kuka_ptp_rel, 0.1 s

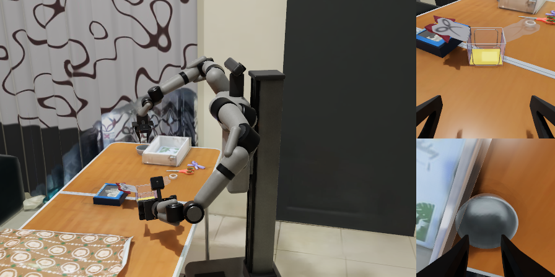R joints -57 88 -63 -116 -2 15 -67, 411 -353 72, -1 0 -100, 100 5 -1, 32. L joints -27 87 -55 -85 67 -45 -81, 393 323 75, 15 -94 -31, -99 -16 0, 88. Torso joints 509. Base. Camera 439 1741 838, -15 -93 -34, -99 16 0

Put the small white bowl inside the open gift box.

R: PTP_REL {A1 0.30, A2 -0.30, A3 0.00, A4 0.33, A5 -0.35, A6 0.00, A7 0.57}
R: GRIP(31.8)
L: GRIP(90.0)
